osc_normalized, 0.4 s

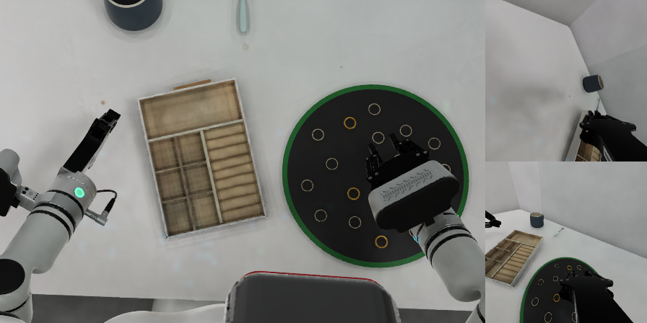R 308 -127 111, 69 26 -67, 49 -85 17, 25. L 312 267 92, 77 -20 -60, 50 -40 77, 9. Camera 76 50 1067, 20 2 -98, 10 -99 0

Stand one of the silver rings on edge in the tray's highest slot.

[-0.090, 0.145, -0.104, -0.184, 0.193, 0.279, 0.23, -0.062, -0.175, 0.022, -0.217, 0.390, 0.060, 0.71]
